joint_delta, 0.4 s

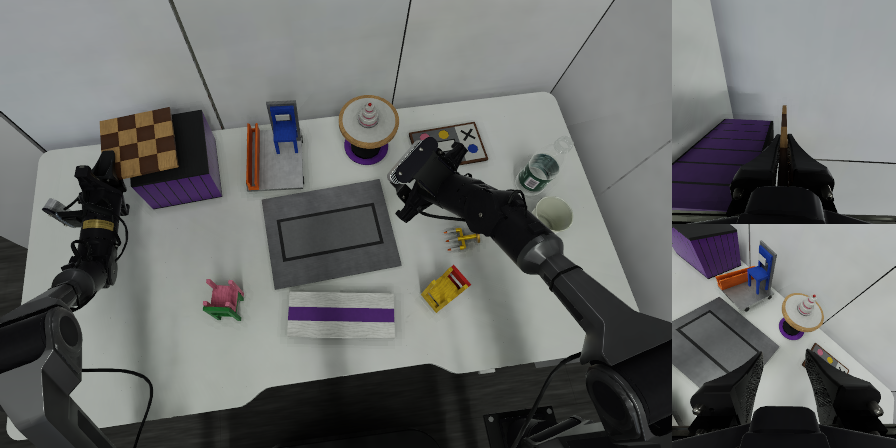R joints 14 101 -68 26 17 -56, 458 -156 177, 67 31 -68, 63 -72 29, 53. L joints 14 128 -67 20 -58 -101, 571 386 138, 100 -4 -2, 2 1 100, 8. Camera 109 12 860, 36 -4 -93, -12 -99 0

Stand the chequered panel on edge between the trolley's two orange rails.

R500500500500500500499 L502488502512496491492
